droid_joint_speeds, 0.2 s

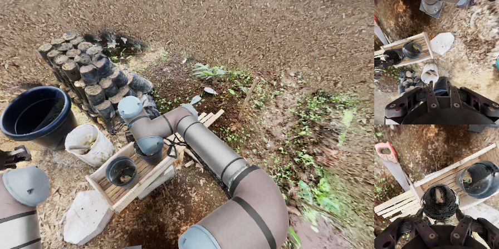R joints 116 -79 97 -117 -95 14, 489 110 307, 18 -1 -98, -21 98 -5, 88. L joints 103 -122 105 -97 -90 -10, 314 460 538, 41 10 -91, -38 92 -7, 40. Camera 4 -24 1112, 56 -6 -83, -12 -99 0

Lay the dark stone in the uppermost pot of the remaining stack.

[-0.27, -0.10, -0.47, 0.84, 0.12, -0.31, 0.00, 0.00, 0.00, 0.00, 0.00, 0.00, 0.00, 0.55]
